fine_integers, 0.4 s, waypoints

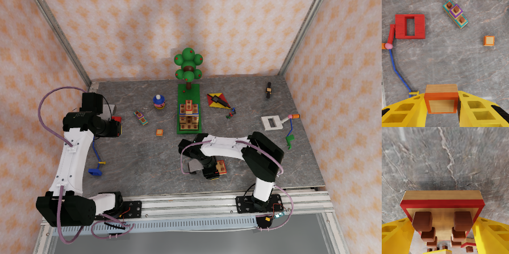R 160 -116 37, 3 -32 -95, 99 11 -1, 63. L 270 299 222, 42 -2 -91, -6 -100 0, 31. Camera -175 4 956, 52 -3 -85, -5 -100 0
16024,-11562,3678,19201,21518,-3229,6311,27035,29907,22195,30578,-972,6671,3063

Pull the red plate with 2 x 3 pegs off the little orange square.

15882,-11916,3515,19102,21473,-3445,2142,27014,29893,22163,30575,-860,6691,0
